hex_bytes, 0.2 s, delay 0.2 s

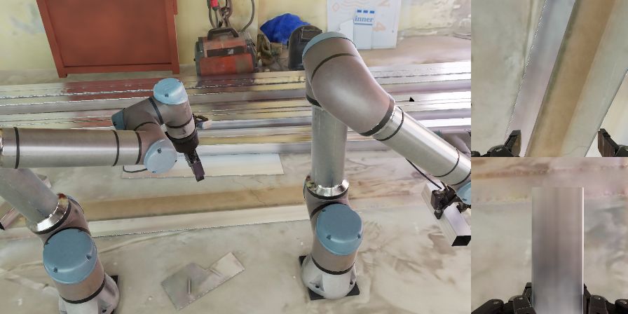R 630 897 805, -1 100 0, 100 1 5, 52. L -121 805 904, 14 98 16, -41 -9 91, 87. Camera 1000, 0 64 77, 100 0 0

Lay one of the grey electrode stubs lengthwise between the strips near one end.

800800800800800800DFE7755EE92986084BA04009
